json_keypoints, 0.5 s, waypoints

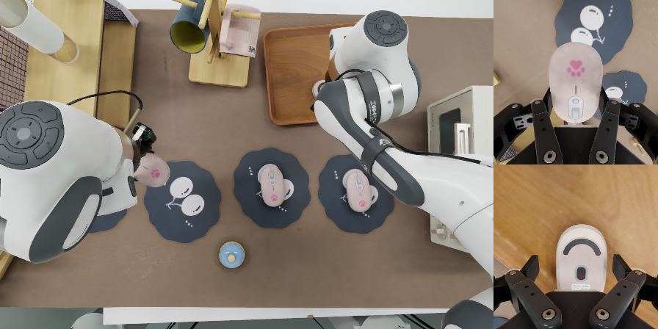R 677 -231 23, -3 2 -100, 78 -63 -4, 88. L 480 199 203, -1 0 -100, -87 50 1, 60. Camera 434 -8 851, 7 -1 -100, 0 -100 1
{"right": {"points": [680.0, -233.5, 143.3, 634.7, -197.0, 25.3, 718.6, -264.4, 21.4]}, "left": {"points": [481.7, 198.9, 322.8, 445.6, 219.2, 203.3, 514.9, 179.3, 202.4]}}

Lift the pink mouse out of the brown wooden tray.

{"right": {"points": [684.8, -232.5, 135.6, 642.7, -198.9, 15.6, 726.2, -266.8, 15.6]}, "left": {"points": [413.9, 154.6, 182.8, 410.8, 173.6, 62.7, 416.9, 134.8, 62.8]}}
